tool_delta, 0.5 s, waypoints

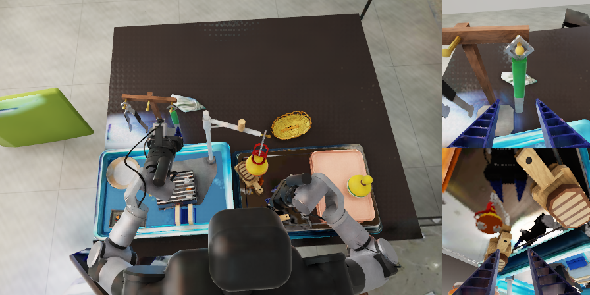R 172 1242 317, -26 95 17, -55 0 -84, 40. L -199 1109 541, 8 39 92, 100 -1 -9, 51. Camera 1356, -1 92 38, 100 1 0

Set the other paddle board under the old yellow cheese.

R550509489486500455500 L500500500500500500499
